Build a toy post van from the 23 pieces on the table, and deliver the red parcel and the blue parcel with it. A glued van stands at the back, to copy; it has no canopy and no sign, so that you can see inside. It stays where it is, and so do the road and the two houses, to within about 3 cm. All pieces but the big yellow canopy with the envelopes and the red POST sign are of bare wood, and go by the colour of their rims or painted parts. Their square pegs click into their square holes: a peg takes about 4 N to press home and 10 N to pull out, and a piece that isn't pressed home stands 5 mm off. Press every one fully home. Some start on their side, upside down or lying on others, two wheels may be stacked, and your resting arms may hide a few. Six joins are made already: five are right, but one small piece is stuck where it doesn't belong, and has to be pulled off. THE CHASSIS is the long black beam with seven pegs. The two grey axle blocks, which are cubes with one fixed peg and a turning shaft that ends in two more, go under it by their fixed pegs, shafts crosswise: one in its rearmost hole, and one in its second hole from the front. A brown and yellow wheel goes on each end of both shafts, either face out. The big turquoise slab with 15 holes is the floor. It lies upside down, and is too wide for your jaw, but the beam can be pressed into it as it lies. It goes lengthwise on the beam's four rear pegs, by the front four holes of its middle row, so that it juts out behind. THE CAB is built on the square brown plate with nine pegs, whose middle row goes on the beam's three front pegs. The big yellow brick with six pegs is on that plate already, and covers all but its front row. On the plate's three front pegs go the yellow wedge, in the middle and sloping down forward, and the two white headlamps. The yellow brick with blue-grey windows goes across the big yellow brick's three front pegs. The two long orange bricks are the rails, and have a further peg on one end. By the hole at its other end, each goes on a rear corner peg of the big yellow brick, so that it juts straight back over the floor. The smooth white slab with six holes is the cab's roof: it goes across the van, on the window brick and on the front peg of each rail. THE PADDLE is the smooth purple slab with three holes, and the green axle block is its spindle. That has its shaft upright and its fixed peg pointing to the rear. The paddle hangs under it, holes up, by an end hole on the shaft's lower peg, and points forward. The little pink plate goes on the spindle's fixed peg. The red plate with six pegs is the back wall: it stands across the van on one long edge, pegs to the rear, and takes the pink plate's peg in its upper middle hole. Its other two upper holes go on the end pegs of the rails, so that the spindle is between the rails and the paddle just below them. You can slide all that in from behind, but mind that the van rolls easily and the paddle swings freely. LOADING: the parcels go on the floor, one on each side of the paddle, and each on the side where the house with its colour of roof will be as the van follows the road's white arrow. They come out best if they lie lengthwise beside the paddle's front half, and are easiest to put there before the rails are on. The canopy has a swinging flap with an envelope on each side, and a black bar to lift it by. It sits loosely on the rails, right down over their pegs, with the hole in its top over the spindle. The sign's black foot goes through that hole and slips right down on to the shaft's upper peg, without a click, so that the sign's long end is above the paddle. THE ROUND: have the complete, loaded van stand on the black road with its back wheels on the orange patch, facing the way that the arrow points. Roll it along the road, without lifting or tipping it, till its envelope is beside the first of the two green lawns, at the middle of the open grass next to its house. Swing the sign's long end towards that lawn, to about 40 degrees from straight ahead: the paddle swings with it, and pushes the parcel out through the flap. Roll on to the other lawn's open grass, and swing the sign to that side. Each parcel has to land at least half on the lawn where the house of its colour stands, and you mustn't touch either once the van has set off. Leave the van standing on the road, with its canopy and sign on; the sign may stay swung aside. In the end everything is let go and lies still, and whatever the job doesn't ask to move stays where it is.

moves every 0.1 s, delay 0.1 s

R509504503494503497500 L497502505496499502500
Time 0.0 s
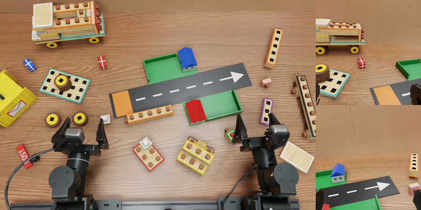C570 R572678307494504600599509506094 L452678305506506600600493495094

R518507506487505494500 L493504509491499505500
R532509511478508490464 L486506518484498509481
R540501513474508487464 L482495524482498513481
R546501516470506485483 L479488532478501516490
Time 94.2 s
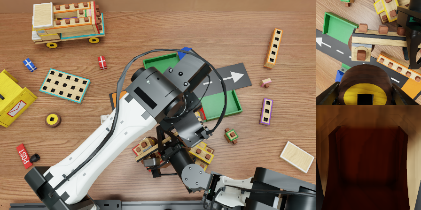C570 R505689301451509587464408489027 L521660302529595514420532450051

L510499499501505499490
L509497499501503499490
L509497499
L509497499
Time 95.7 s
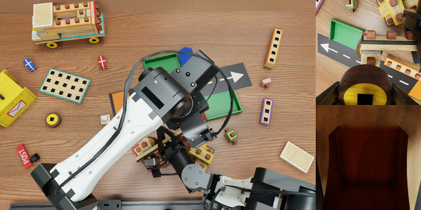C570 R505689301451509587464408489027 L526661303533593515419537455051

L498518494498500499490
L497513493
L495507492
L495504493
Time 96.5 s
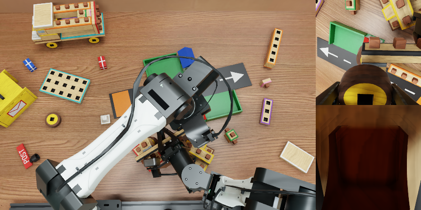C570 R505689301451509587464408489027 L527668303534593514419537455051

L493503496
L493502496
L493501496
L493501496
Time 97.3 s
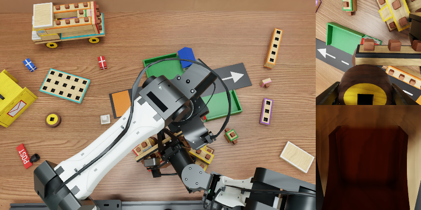C570 R505689301451509587464408489028 L526668302534593514419536455051

hold
hold
hold
hold
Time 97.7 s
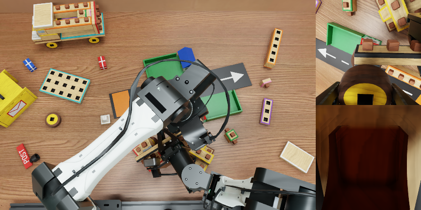C570 R505689301451509587464408489028 L526668302534593514419536455051

hold
L499501503
L498502505500500499490
L498504506
L497505504
L498503502
L499501501
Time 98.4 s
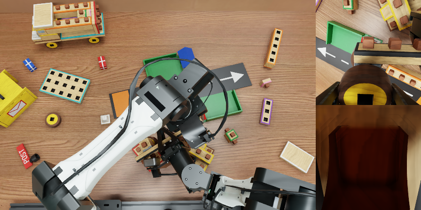C570 R505689301451509587464408489028 L526670303535593513419537454051

L499499502
L499499502
L499499502
hold
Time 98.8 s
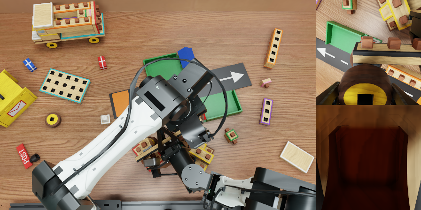C570 R505689301451509587464408489028 L525670303535593513419537454051

hold
hold
L500500500
L500501501
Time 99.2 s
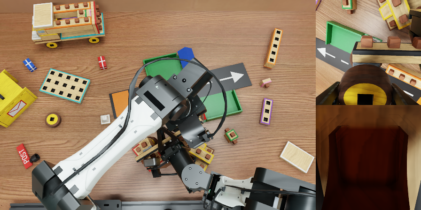C570 R505689301451509587464408489028 L525670303535593513419537455051

L501501501
L501502500
L501503500
L501504500
L500506499
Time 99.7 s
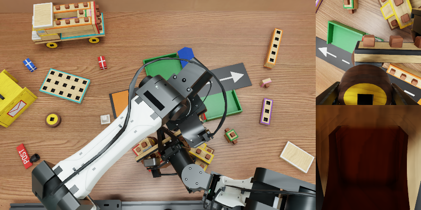C570 R505689301451509587464408489028 L526670304536592514419538455051

L500507499
L499506498
L499506498
L499506498
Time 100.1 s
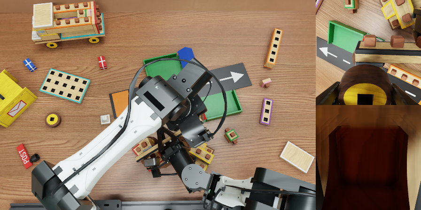C570 R505689301451509587464407489028 L526670304536592514419538455051

L499506498
L499506498
L500506499
L500505499
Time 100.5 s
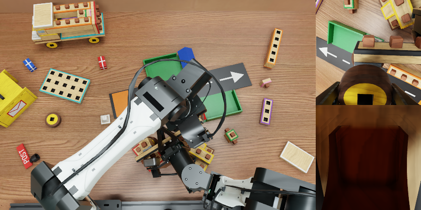C570 R505689301451509587464407489028 L526670304536592514419539455051

L500505499
L500505499
L500504500
L500503500
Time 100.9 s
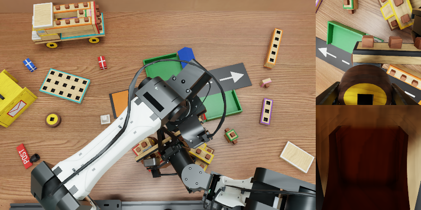C570 R505689301451509587465407489028 L526671304536592514419538455051

L500503500
L500503500
L500503500
L500503500
L500503500
L500503500
L500503501
L500503501
L500503501
L500504500499500502490
L500506499
L500506499
L499505499
L499505500
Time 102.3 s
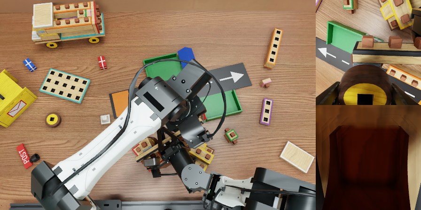C570 R505689301451509587464407489028 L526671304536592514419538455051

L499505500
L499505499
L499505499
L499505500
L499505500
L499505499
L499505499
L500505500
L499505500
L499505500
L500502500
L500499500499501501490
L499495500
L499492500
L501491498
L502490497
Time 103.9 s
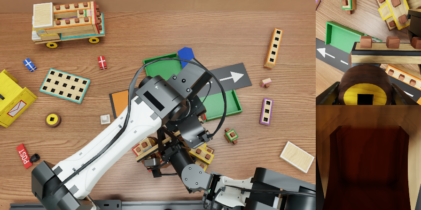C570 R505689301451509587462408488028 L525670303535593513419537454051

R499500500498500503490 L503489495
R499501500498500503490 L505487493
R499501500498500503490 L506489495
R500501500498500502490 L506491498502500497490
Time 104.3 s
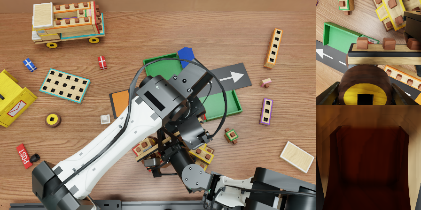C570 R505688301451508587463408487028 L525670302533594512418535455051

R500502500 L504493501502500497490
L503496502
L503497502
L502496502
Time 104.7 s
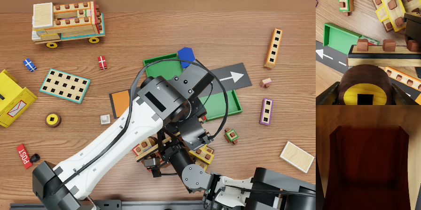C570 R505688301451508587464407488028 L525670302533593512418535454051

L502495501
L502494501
L502494501
L502494501
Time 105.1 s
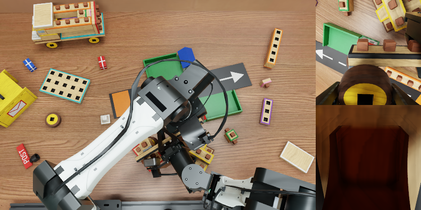C570 R505689301451509587464407489028 L525671302533594512418535454051

L502494501
L502494500
L501494499
L501494499
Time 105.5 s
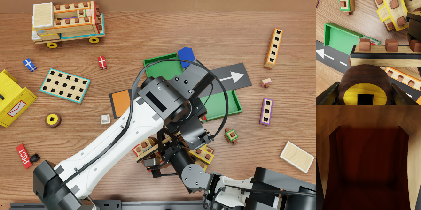C570 R505689301451509587464407489028 L526670302534593513418536455051

L501495500
L501495500
L501495500
L501495499
L501495499
L500495500
L500495500
L500496500
L500497500
L500497500
L500497500
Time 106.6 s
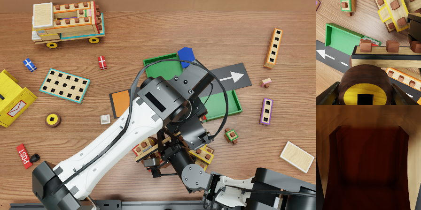C570 R505689301451508587464408488028 L526670302535593512419537455051

L500498500
L500498501
hold
hold
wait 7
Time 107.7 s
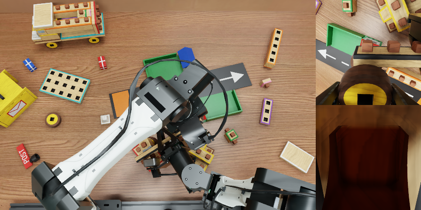C570 R505689301450508586464408488028 L526669302535593513419537455051

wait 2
L499495498
L499491497501499501490
L498494499
L497501502
L496506501
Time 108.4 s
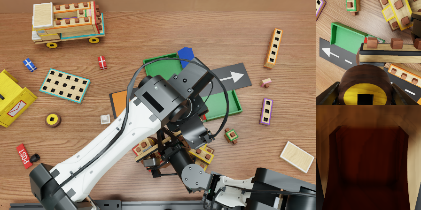C570 R505689301450508586464407488028 L526667303536592514419539456051

L496506501
L497506500
L497506500
L497506500
L497506500
L497506500
L498506499
L498506499
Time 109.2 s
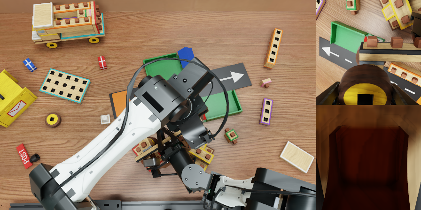C570 R505689301450508586464407488028 L526667303536592515419539455051

L498506499
L498505499
L499504499
L500503499
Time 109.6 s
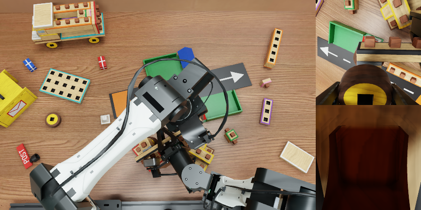C570 R505689301450508586464407488028 L526667303535593514419538455051

hold
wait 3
L500502501
L499503503
L500504503
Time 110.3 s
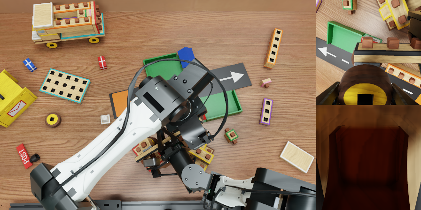C570 R505689301450508586464407488028 L525668302534593514419537455051

L501504503
L501503503
L500502503
L501501503
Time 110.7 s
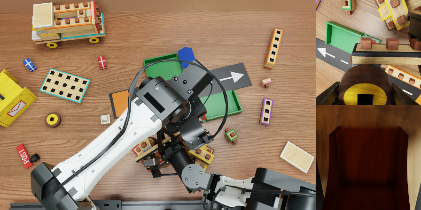C570 R505689301450508586464407488028 L525669302534593514419537455051

L501501503
L500501502
L500501502
hold
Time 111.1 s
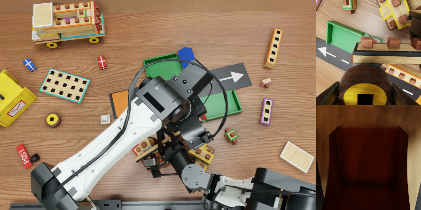C570 R505689301450509586464407488028 L525669303535593514419537455051

hold
hold
hold
hold
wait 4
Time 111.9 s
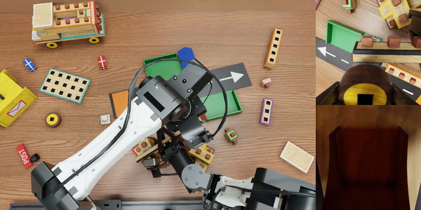C570 R505689301451509586464408489028 L525669303534593514419537455051

hold
hold
hold
L500499500
hold
hold
hold
hold
L500500501
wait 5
L500501500
hold
hold
hold
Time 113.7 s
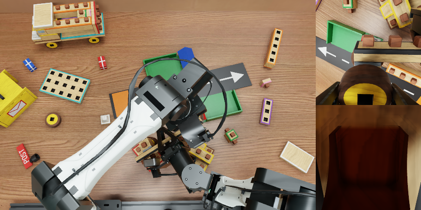C570 R505689301451509586464408489028 L525670304535593514419537455051

hold
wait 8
L500500500
L500501500
L500502500
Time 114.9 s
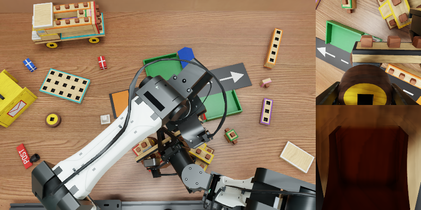C570 R505689301451509586464408489028 L525670304535593514419537455051

L500502500
L500502500
L500502500
L500501502
